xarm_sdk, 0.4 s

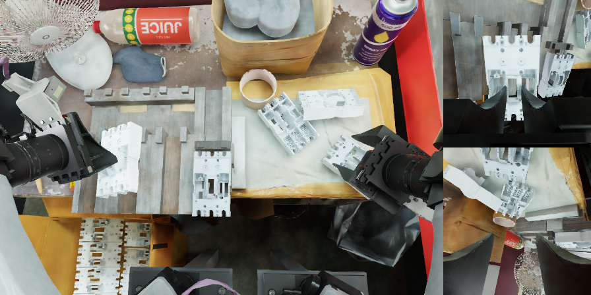R 263 -186 161, 29 16 -94, -81 56 -15, 58. L 249 251 194, 46 -31 -83, 11 -91 40, 20. Camera 144 8 706, 23 7 -97, 1 -100 -7
right.set_servo_cartesian([262.6, -185.6, 161.3, -170.7, 17.1, -122.0])
right.set_gripper_position(567)
left.set_servo_cartesian([249.2, 251.1, 194.1, 154.6, -22.4, 17.2])
left.set_gripper_position(193)

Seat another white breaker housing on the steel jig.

right.set_servo_cartesian([265.7, -219.3, 147.6, -176.4, -0.1, -127.9])
right.set_gripper_position(570)
left.set_servo_cartesian([228.9, 306.8, 179.0, 169.9, -30.0, 7.3])
left.set_gripper_position(0)
